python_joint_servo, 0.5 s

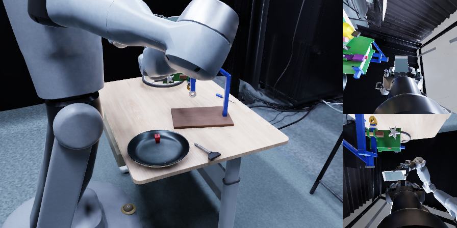R joints 18 34 -87 129 -129 -27 -15, 327 109 374, 31 95 9, -95 32 -6, 21. L joints 132 18 -50 -107 -147 26 72, 386 152 364, 41 -86 30, 5 35 94, 66. Camera -24 -905 628, 33 81 -49, 93 -38 -1
right.servo_j([0.313, 0.598, -1.521, 2.258, -2.251, -0.478, -0.254])
right.gripper.move(0.021)
left.servo_j([2.304, 0.322, -0.877, -1.868, -2.571, 0.455, 1.253])
left.gripper.move(0.066)

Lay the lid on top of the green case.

right.servo_j([0.258, 0.584, -1.461, 2.258, -2.259, -0.451, -0.231])
left.servo_j([2.342, 0.314, -0.937, -1.883, -2.630, 0.478, 1.239])
left.gripper.move(0.052)
